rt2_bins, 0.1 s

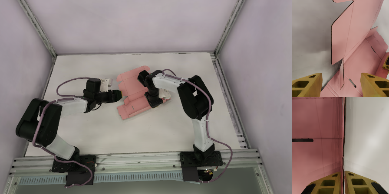R 304 -90 35, -1 -3 -100, -91 -41 2, 1. L 345 107 88, 51 -62 -60, -29 -78 56, 42. Camera -179 -23 900, 53 -3 -85, -4 -100 1

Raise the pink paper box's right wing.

0 128 128 128 128 128 128 255 132 123 129 127 126 128 139
